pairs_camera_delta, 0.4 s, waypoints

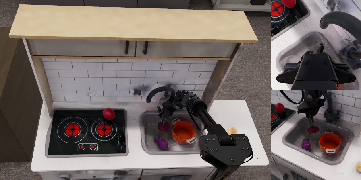R 99 84 948, -43 38 82, 52 -64 56, 23. Camera 858, 8 -62 -78

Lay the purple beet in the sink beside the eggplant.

position x=-22 y=+18 z=+15 rotation rx=+8.5 ry=-13.5 rz=-5.5 grip=-23
